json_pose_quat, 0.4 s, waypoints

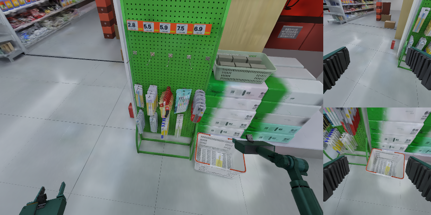R 553 -467 836, 74 0 -67, -2 -100 -2, 80. L 299 502 829, 92 23 -31, 24 -97 0, 80. Base. Head 0 45. Camera 60 1 1605, 71 0 -71, 0 -100 1
{"right": {"position": [0.553, -0.467, 0.836], "rotation": [0.007, -0.914, 0.013, -0.405], "gripper": 0.080}, "left": {"position": [0.299, 0.502, 0.829], "rotation": [0.071, -0.803, -0.098, -0.583], "gripper": 0.080}, "base": [0.000, 0.000, 0.000], "head": [0.000, 0.782]}

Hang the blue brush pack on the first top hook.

{"left": {"rotation": [0.071, -0.804, -0.098, -0.583]}, "base": [0.019, -0.005, -0.020]}
